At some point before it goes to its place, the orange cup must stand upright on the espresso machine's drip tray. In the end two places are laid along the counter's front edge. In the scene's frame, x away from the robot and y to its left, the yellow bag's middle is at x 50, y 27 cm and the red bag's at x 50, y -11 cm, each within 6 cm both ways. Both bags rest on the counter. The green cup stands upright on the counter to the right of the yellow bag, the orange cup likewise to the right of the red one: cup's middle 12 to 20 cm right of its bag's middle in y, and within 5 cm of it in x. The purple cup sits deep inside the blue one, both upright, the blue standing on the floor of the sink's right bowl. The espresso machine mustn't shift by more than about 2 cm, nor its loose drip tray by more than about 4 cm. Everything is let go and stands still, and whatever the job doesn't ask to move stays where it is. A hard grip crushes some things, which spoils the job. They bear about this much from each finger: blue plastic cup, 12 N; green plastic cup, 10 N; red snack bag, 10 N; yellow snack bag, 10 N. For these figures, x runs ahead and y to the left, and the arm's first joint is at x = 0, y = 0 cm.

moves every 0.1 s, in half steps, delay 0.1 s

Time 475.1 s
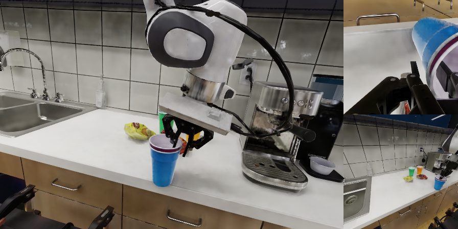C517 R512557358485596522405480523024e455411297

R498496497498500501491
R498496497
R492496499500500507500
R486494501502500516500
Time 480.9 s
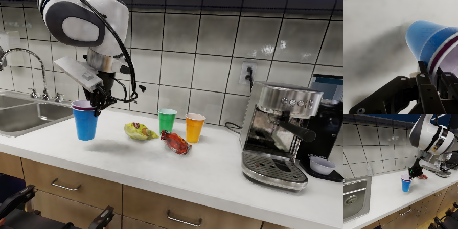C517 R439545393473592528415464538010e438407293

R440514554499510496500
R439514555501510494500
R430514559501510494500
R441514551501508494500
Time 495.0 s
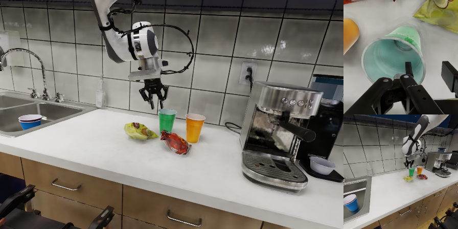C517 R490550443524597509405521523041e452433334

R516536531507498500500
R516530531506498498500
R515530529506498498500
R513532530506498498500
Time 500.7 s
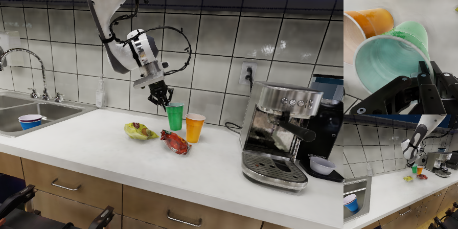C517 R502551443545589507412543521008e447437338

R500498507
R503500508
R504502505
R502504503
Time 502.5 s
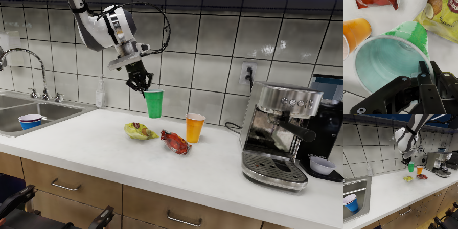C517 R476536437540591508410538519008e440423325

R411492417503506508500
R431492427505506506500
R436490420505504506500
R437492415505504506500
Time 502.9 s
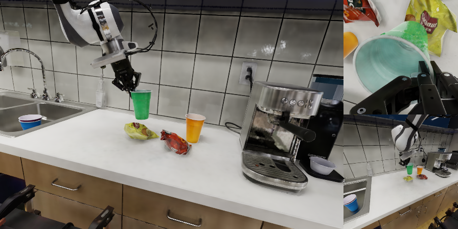C517 R464536429538592508409536520008e437419320

R432492408506504508500
R442492421508504507500
R441492420508504507500
R439494418509502508500
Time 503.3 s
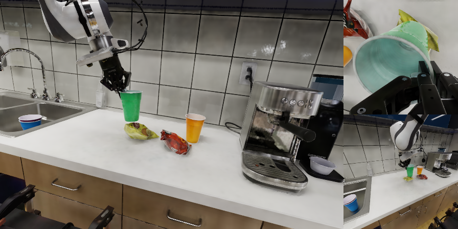C517 R456536420536593507408534520008e436415313

R435496412509502508500
R448496429510502507500
R447502427510504507500
R444508424509504508500
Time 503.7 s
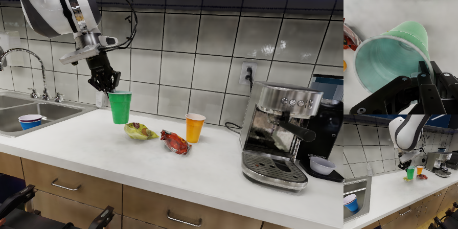C517 R447536410534594507407532520008e435411306

R452510434509504508500
R449524433509502508500
R449536433509504508500
R458534442509504508500
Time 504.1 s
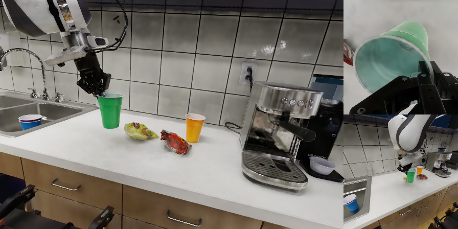C517 R441539404532594507407530520008e435410302

R457546445509504508500
R460550448510504507500
R459552450509504505500
R464552460508504507500
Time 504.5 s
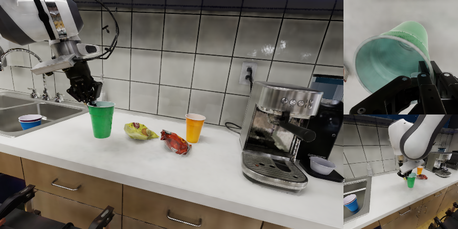C517 R436546397531595509406528521008e434410302

R470550470508504507500
R475544481505504506500
R482536486505504506500
R483530491506504505500
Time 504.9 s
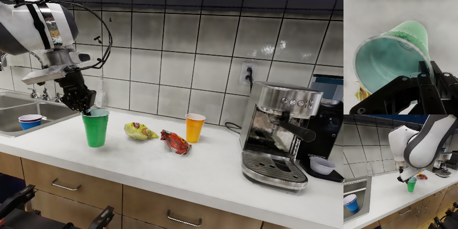C517 R433552393530595509406528521008e433411304

R482526493506504505500
R482524493506504505500
R482524493506504505500
R484524495506504505500
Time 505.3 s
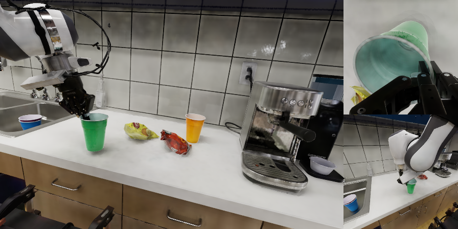C517 R432555393530595509406528521008e433412306

R485524497506504505500
R485518497504504505500
R488512497504504505500
R489506499506504505500
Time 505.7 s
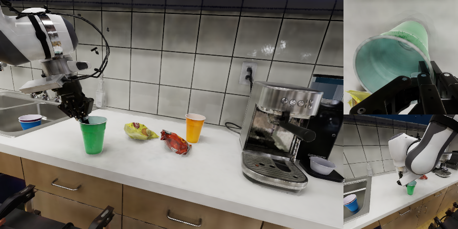C517 R431558392530595509406527521008e432413308

R488504501506504505500
R488502501506504505500
R490504500505504504500
R493504498505504504500
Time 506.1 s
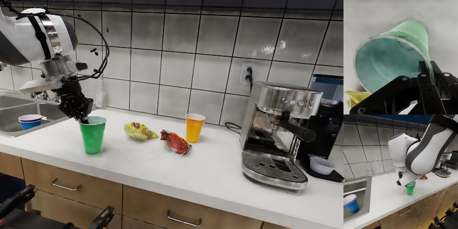C517 R430558393529595510406526521008e432413308

R498504497
R501502494
R502500493
R501498494
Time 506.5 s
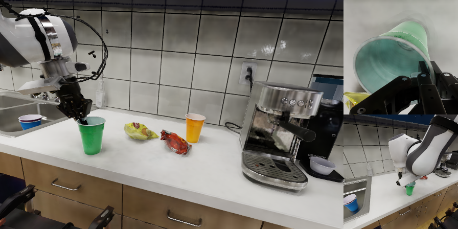C517 R429559393528595511406525523008e432413308

R502498496
R500496497
R502496499
R502496499
R502496499
R500496500
R500496500500498500526
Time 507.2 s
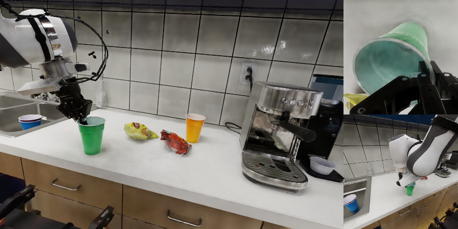C517 R429559393528595511406525523008e432413308

R502494499500498500526
R500496497500500500523
R500496497499500498514
R491466495499500498506
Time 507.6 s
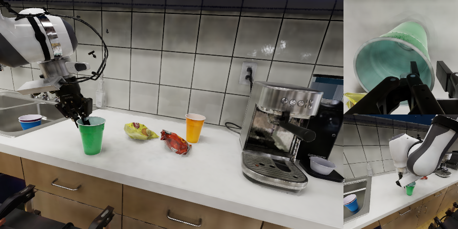C517 R429559393528595512406525523031e432412307

R481436492
R473406485
R467386477
R476414475
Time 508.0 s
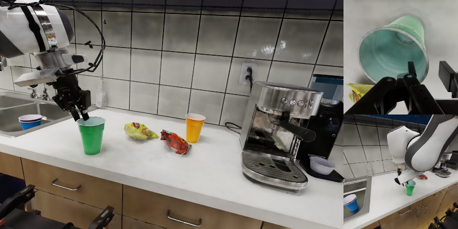C517 R427551394528595513406524524034e432410302

R485448477493498500500
R493482478493498500500
R498500481491500502500
R499506486490500500500
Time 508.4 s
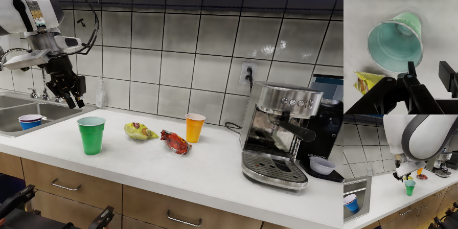C517 R425541392528595515406524524034e433407293

R497504490493500500500
R496500495
hold
hold
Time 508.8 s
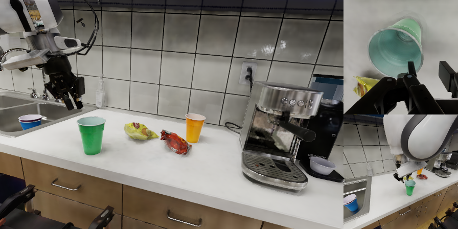C517 R424542390528595512406524523034e433407293

R504498505
R503496508
R502498506
R501498504
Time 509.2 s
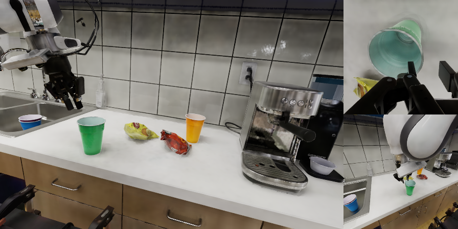C517 R425542390528595511406525523034e433407293

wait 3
R503502508e499502508
R513500530498504501500e498506524
R531498560497510502500e499514548
R552500597494516505500e503524579
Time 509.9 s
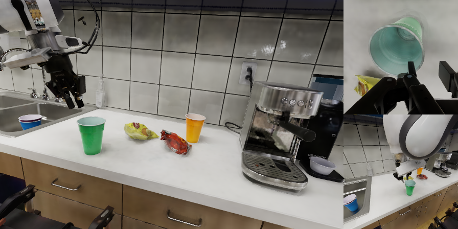C517 R426541392528595511406524524034e433408295

R574508629493520508500e506538609
R593518653491524512500e514554633
R611530667490526513500e523570651
R627542672489528516500e536586659
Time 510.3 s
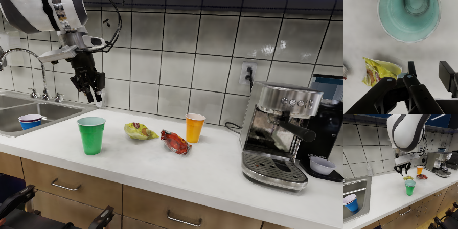C517 R437538408524597506408521533034e435411305

R642552671492528519500e549600659
R652562661493526520500e560612650
R653566647496524521500e568620637
R649568628497520520500e570622620
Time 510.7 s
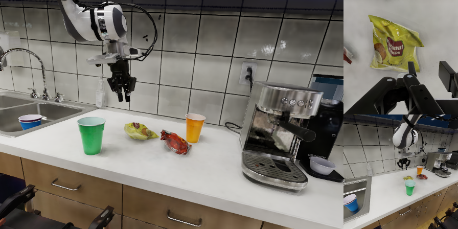C517 R459542430514599500412512546034e442422323

R637566609500516520500e568620602
R618562588501514517500e561610582
R594552569501510514500e549596563
R563542550500506507500e534574547
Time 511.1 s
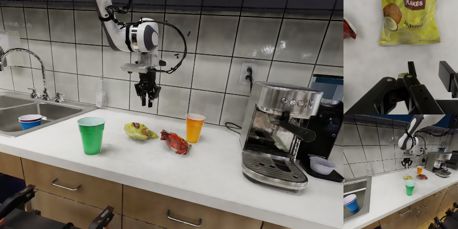C517 R480548443502600500416502554034e452435335

R534530534e517552532
R511524521
R501518514
R499516508
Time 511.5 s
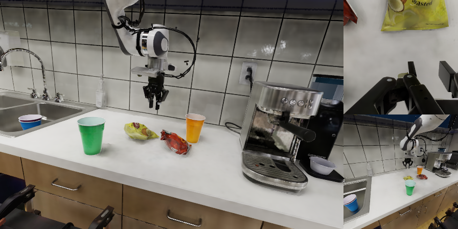C517 R486551448500600500417499555034e456442339

R504518505
R505518504
R504518502
R504512502
